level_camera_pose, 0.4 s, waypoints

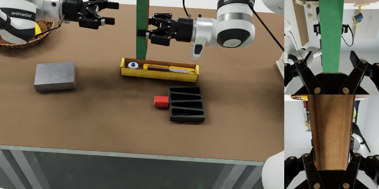R 18 527 757, -99 2 11, -11 1 -99, 63. L -57 487 766, 100 1 -9, 9 0 100, 87. Camera 721, 3 75 66, 100 -4 0
R505632439401502511489501401063 L486622441600501491509500600087

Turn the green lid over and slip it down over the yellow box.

R502631438400500509491500400023 L486622440600500491509500600087
